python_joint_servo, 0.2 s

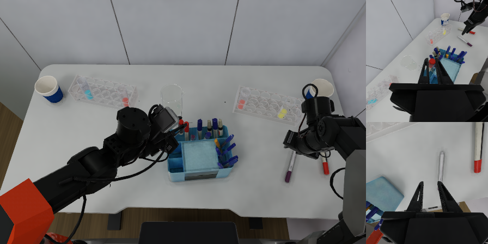R joints -2 105 -70 45 2 26, 299 -329 89, 20 4 -98, -43 -89 -12, 31. L joints -44 97 -70 -4 -4 12, 310 12 243, 63 -68 -37, -77 -61 -19, 15. Camera 5 -5 853, 45 1 -89, 1 -100 -1
right.servo_j([-0.028, 1.832, -1.213, 0.794, 0.027, 0.458])
right.gripper.move(0.031)
left.servo_j([-0.772, 1.696, -1.228, -0.065, -0.064, 0.209])
left.gripper.move(0.015)

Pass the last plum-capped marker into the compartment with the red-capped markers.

right.servo_j([-0.039, 1.811, -1.128, 0.714, -0.028, 0.428])
right.gripper.move(0.032)
left.servo_j([-0.760, 1.706, -1.231, -0.065, -0.078, 0.206])
left.gripper.move(0.000)
